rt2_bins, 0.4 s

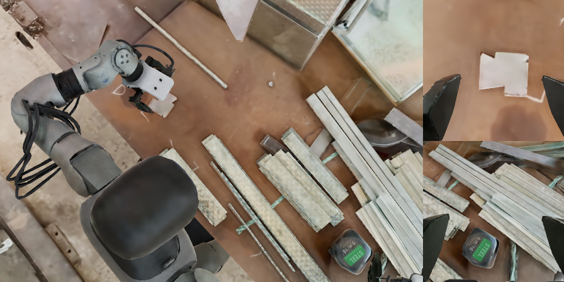R 310 -337 221, 67 43 -60, 51 -86 -4, 82. L 191 231 40, 16 -47 -87, -95 -31 0, 74. Camera 103 -61 1090, 11 13 -99, 77 -64 0

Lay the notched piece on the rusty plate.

0 128 128 128 128 128 128 0 127 127 121 128 128 128 26
